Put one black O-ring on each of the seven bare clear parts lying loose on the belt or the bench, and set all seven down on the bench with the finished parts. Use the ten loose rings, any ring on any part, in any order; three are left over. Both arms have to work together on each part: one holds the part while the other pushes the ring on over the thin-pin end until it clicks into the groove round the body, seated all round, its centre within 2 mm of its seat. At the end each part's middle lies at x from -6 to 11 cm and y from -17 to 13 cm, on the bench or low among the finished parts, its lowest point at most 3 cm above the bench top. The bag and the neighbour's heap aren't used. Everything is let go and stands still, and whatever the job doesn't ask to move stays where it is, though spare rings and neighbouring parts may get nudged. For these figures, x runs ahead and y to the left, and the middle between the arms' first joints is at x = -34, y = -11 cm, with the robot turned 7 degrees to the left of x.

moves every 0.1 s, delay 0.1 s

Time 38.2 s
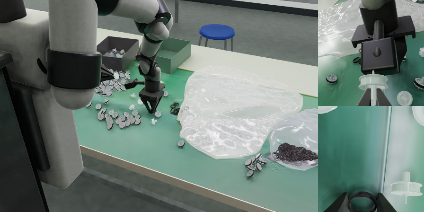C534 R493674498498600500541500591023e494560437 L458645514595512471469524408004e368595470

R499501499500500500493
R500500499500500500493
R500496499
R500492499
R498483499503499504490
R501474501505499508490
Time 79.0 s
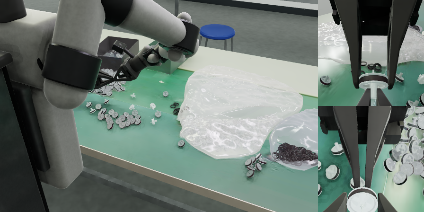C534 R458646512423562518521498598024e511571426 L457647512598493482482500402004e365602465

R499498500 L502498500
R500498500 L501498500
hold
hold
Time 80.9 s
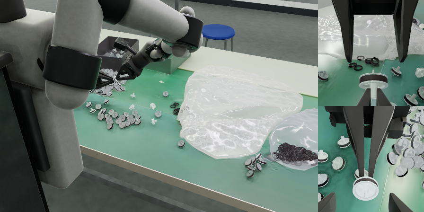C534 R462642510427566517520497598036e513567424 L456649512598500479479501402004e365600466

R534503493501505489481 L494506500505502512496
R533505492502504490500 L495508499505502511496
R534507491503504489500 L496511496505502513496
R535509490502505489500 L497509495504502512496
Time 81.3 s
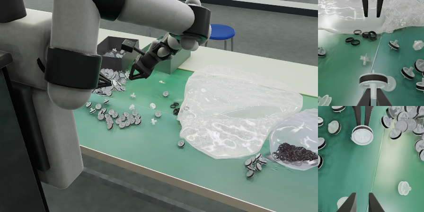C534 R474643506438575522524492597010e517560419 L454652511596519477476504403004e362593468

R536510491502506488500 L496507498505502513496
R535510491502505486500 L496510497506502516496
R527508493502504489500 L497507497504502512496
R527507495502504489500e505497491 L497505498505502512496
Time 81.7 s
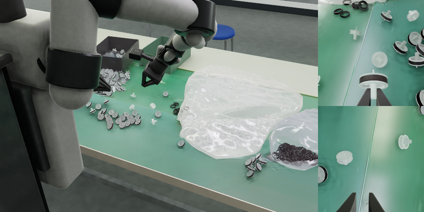C534 R487648501453584528529485595010e519557415 L454656509589539476472505404004e360585470

R530511493503505486500e505497491 L496510497506502516496
R533514492503507485500 L497511496507503518496
R532515490502507484500 L497508499507503518496
R527512494502506484500 L497507499507503518496
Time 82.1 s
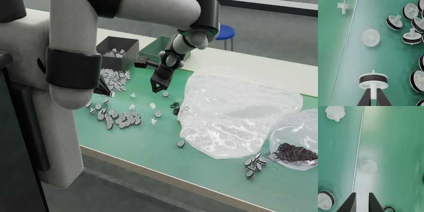C534 R497653499470590532532478592010e520555412 L452661507578558477468505405004e360580471

R524509497503505484500 L498507499507503518496
R521511498503505484500 L499507499507504518496
R515511498503505485500 L502506498507504517496
R511510500503504485500 L504505498507504517496
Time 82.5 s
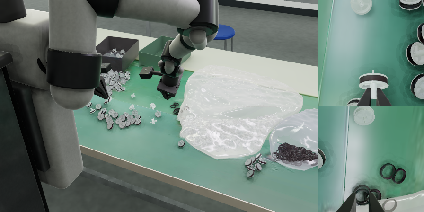C534 R508659496497593537534466588010e519555413 L450666506556581481463504407004e363574474

R510510501503504485500 L503506499507504517496
R504507501502502491500 L503502500505503510496
R502508501501502493500 L504501499504503509496
R507508501502503491500 L499505499504502512496
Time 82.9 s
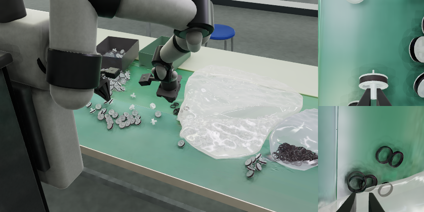C534 R511662496512591539533459585010e517558416 L450668507540591486460504409004e369571476

R504509501502502492500 L501504498504503511496
R502509501500501495500 L502502499503503510496
R503506503 L500502499503502509496
R502505504 L501502499503502508496
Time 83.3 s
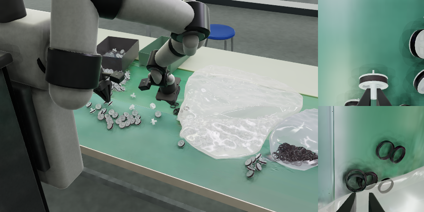C534 R512665497520590539531456584010e516560418 L451669506526596490457502410004e373570477

R502505502 L499502500503502508496
R501504502 L499502500501502506496
R501503502 L499501501501501504496
R500504503 L497503502501501504496
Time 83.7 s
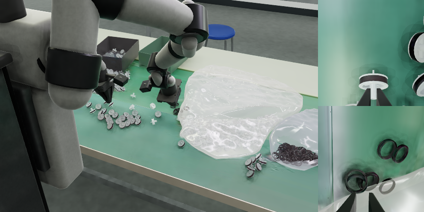C534 R514666496521590539531456584010e516562419 L451669506519598492455501411004e377570478

R499503503 L498503501501501503496
R499501503 L498501500
R499499503
R500499503 L498501500
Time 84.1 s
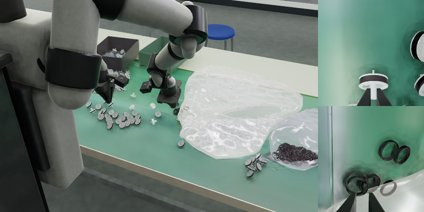C534 R514667497521590539531456584010e515563419 L451670506517598492454501411004e378570479

R499500502 L498501501
R499499502
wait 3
R500502502 L500500500500500500514
R500505503501501499500 L500500500500500500511
R501511505 L499495500500500500509
R501515506500501499500 L499491500
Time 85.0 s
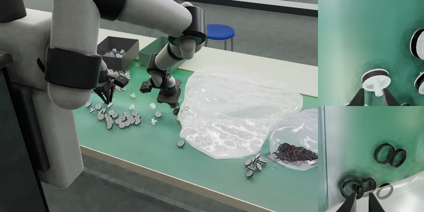C534 R513669499521589540531455584010e514564420 L450670506516598493454501411014e377569479

R503513505 L499483501
R500511503 L498479500
R500508502 L497479500
R501506500 L498482500
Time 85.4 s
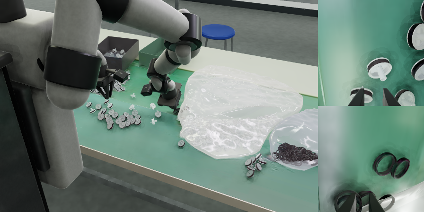C534 R515673501523589540531455583010e513568422 L450663507516598494454502411014e376566478

R500504499499500500490 L498484499
R499502499499500500490 L498485498
L499489498
L499492498
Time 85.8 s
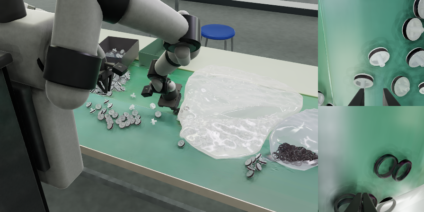C534 R515673501523589540531455583001e513569423 L450658507516598494454502411014e375562478

R499497498 L499496498
R498494498 L500498498
R498492498 L500500498
R503493498 L500500498
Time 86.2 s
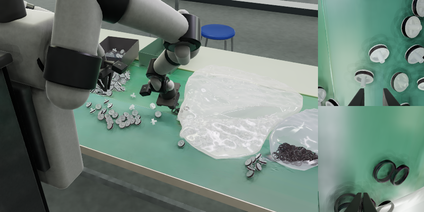C534 R512672502521589541530455584001e513568423 L449656507516598494454502411014e374561478

R507495495 L500500497
R507495495 L500500498
R506495495 L500499498
R505494495
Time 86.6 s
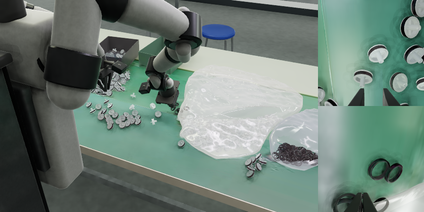C534 R512670501521589540530455584001e513566422 L449656507516598493454501411014e374561478

R505494495
R506496496
R507498496
R506499495
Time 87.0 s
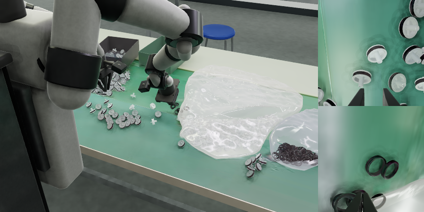C534 R512668501521589541530454584001e513565422 L449656507516598493454501411014e374561478

R506500495
R506500496
R505500497
R503499499
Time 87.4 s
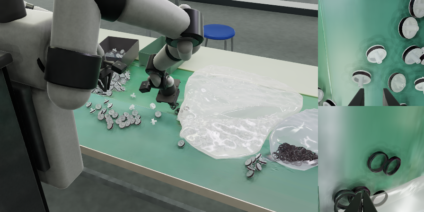C534 R513668501522589540531455584001e514565422 L449656507516598493454501411014e374561478

R502500499
hold
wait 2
R500498499
R499496499
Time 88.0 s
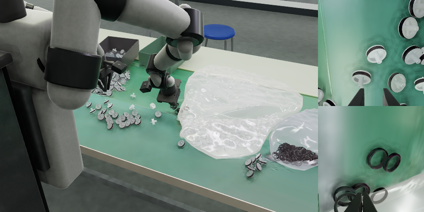C534 R514668500522589540531455584001e514564421 L449656507516598493454501411014e374561478

R498493497499499504499
R496492494498498509499
R497496491497498514499
R497501489496497517499
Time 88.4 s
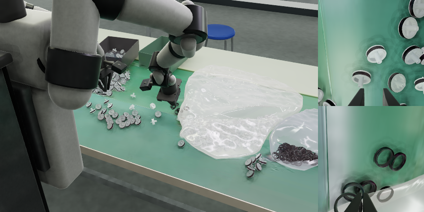C534 R512667497512592537534462586001e516562418 L449656507516598493454501411014e374561478

R496503490496497518499
R497505490495498517499
R498508490495498517499
R496509490495497518499
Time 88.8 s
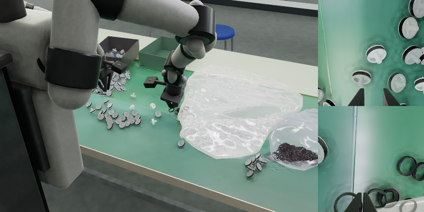C534 R510668494490594531537475589001e519561414 L449656507516598493454501411014e374561478

R497509492495497518499
R498509493495498518499
R498509496495498518499
R497509497495497517499
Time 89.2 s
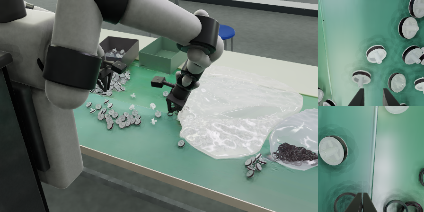C534 R510671491462590523538493592001e520567413 L449656507516598493454501411014e374561478

R496508499497498511499
R490506501499498507499
R489502503500498504514
R494500504501499502510
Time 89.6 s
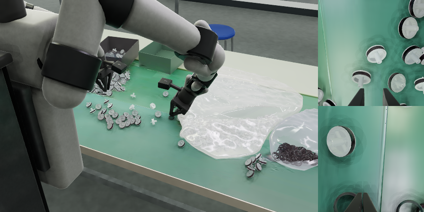C534 R510673489453586519537500593002e520572413 L449656507516598493454501411014e374561478

R496500503501499501507
R496500503
R495500502
R496500502
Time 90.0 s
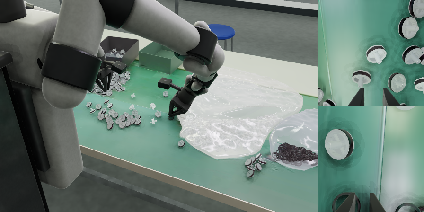C534 R510673490452586519537500593011e520572414 L449656507516598493454501411014e374561478

R498499501
R498497501
R500493499499500496500
R501491498497499491500
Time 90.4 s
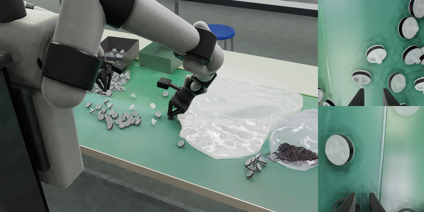C534 R508673490453586518536500593011e519571414 L449656507516598493454501411015e374561478

R503487500497499487521
R508487500496499484521
R505488499496498483513
R505488500496497482500
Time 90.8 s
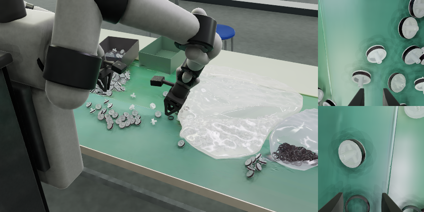C534 R509669488470595510535501594031e519564415 L449656507516598493454501411015e374561478

R500490501496496482500
R500491501496496483500
R501497501497497485500e493495508
R502501502498498487500e494500508
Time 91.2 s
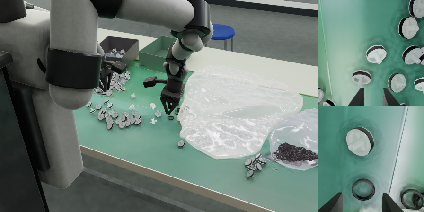C534 R509667487489599503531500595031e516559418 L449656507516598493454501411015e374561478

R501504501498498491500
R499504501499498495500
R501504500
R505503499
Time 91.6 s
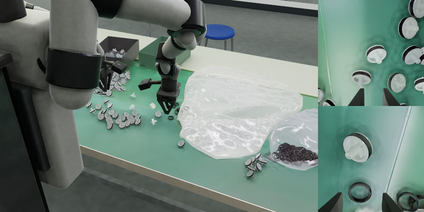C534 R508668488498600501528499596031e514559421 L449656507516598493454501411015e374561478

R505504498
R504503499
R504502499
R503501500
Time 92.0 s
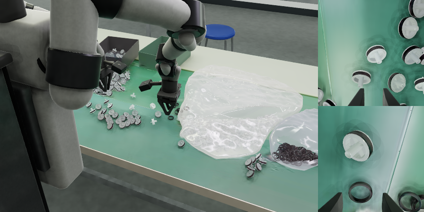C534 R508669488499600501528500596031e514560421 L449656507516598493454501411015e374561478

R502500500
R503500499
R503500499
R503500500
R503500500
hold
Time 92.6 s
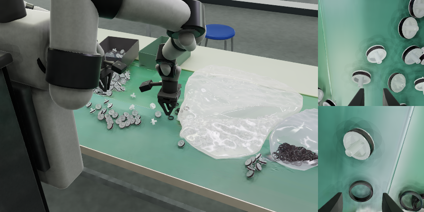C534 R509669487499600501528500596031e514560421 L449656507516598493454501411015e374561478

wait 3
R501502500500500500507
R502503499500500501507
R502508498
R501511498
R500511499
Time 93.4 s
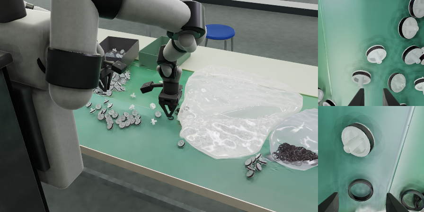C534 R510671487500600500529500596037e514561421 L449656507516598493454501411015e374561478

R497509501
R495506502
R494504503
R496502503501500502478 L502501501502504502500
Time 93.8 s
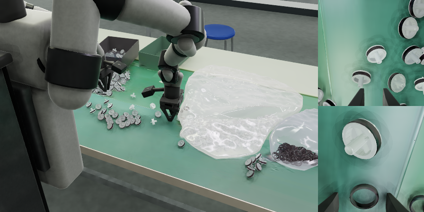C534 R511674486500600500529500596037e514563421 L449656507516598493454501411015e374561478

R496500503501500502478 L504502503503509503500
R497495502501500501488 L509502506505515504500
R498489501500500501492 L513502509507517505500
R496476502501499505492 L518502511507518506508
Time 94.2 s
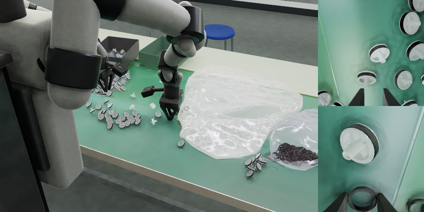C534 R509673487499600501528499596024e515561420 L451657509510599496440503420015e378561479

R498466501502500508492 L522502512507519506508
R497462499502500510490 L522501512507518505506
R494460500502500512490 L519502510506516504500
R492467500502499511490 L515502508505512504500
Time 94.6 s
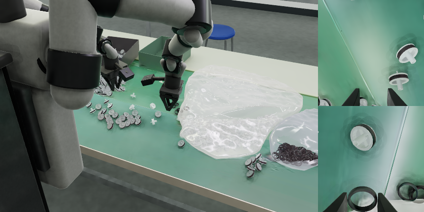C534 R507660487487599504527500596024e517555416 L459658513503600503423505437022e387561480

R492468500503499511490 L514502509505513505500
R488466499502499513490 L516502509506516505500
R492474500502499510490 L513501507504512503500
R493474501503499510490e508495485 L512502506504512504500
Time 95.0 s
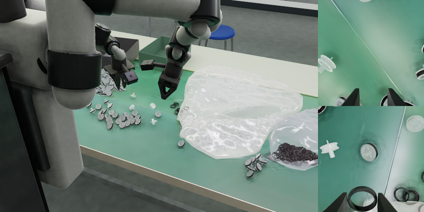C534 R504650487474596507525500597024e520550410 L463659515499600509414504449022e393562480

R488472499502499514490 L513503510506516506500
R487471498502499517490 L516503510507519506500
R490475497503499516490 L517503508507519505500
R490478497503498516490 L513504509507518506500
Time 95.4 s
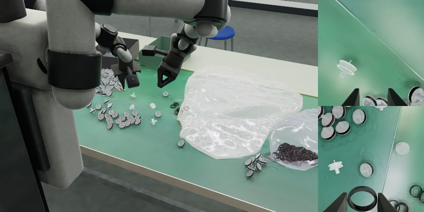C534 R500638488455589512524499597024e523548405 L469661519495598518404501472022e400563480

R490478498502498516490 L512504510508518506500
R491480499502498516490 L512505508507519506500
R494482498503499515490 L512505507507519505500
R499491497502500509490 L509503505505511502500
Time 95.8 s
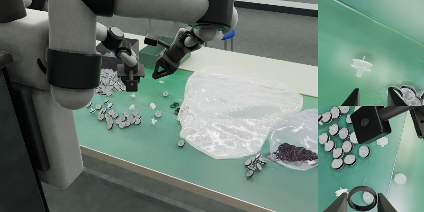C534 R495629488437577514520499598024e525549401 L472663523492595529400493496022e406564479

R499492497501499510490 L506504504504511503500
R496488499502498512490 L505505505505514504500
R497490500502499510490 L505505504504512503500
R499494498501500508490 L505505503504511502500
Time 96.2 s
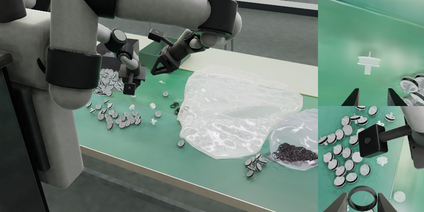C534 R494626488428568514519499598024e526552400 L473664524493593536401488510022e409565478

R499494499501499508490 L504505504504511502500
R500494499501499507490 L502506503504510503500
R501497499501500504490 L503503501502506502500
R500498499 L503504499500503500500
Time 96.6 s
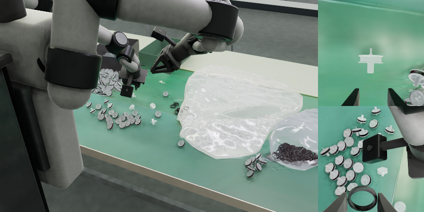C534 R493625487424563515518500598024e526553400 L474665526494591541403485520022e411565477

R500497499 L502505501
R500497500 L501506502501502500500
R501498500 L502505501
R500498500 L504503500
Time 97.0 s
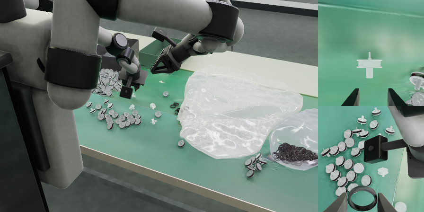C534 R494625487423562515519500598024e526554400 L474667526494591541403484521022e412566477

L502503500
L501502500
L502501499
L502501499
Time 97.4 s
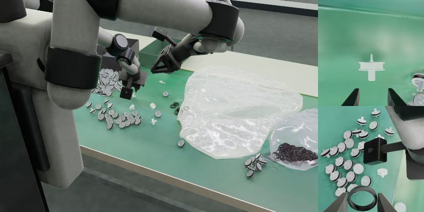C534 R494624487423562515519499598024e526553399 L474668526494591541404484521022e412567477

L502500500
L502501500
L502501499
hold
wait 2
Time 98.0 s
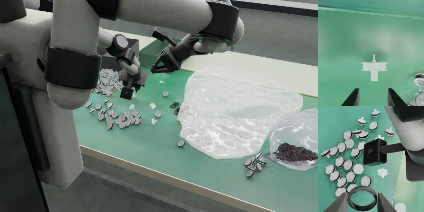C534 R494624487423562515519499598024e526554399 L474668526495591541404485522022e412567477

hold
L499502502
L499504503499500500500
L498508504
L500510505
L501509503
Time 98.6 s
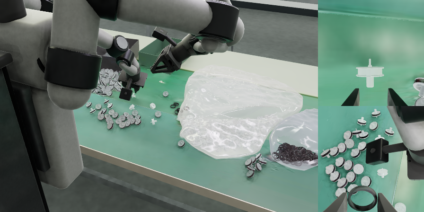C534 R494624487423562515519499598024e526554399 L473671528494591541404484522022e414569476

L502507502
L502504501
L502502501
L502500500499499500478
